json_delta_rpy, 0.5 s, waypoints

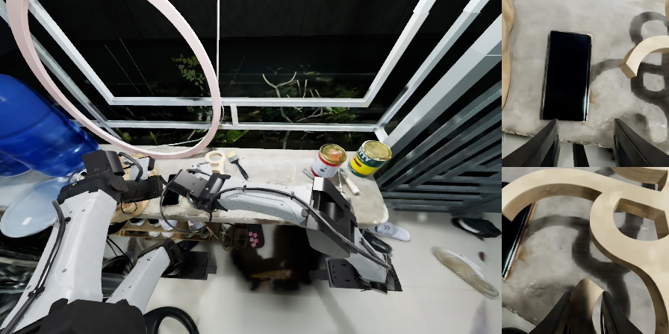R 238 228 90, 53 34 -78, 40 -91 -12, 25. L 218 378 137, 52 0 -86, 20 -97 12, 45. Camera -25 34 619, 57 5 -82, 5 -100 -3

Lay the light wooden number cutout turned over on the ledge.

{"right": {"position": {"x": 1.7, "y": 0.7, "z": -25.8}, "rotation": {"roll": -6.4, "pitch": -2.9, "yaw": -0.6}, "grip": 0.00}, "left": {"position": {"x": -5.1, "y": 7.7, "z": -13.6}, "rotation": {"roll": 5.0, "pitch": 1.5, "yaw": 0.9}, "grip": 0.47}}
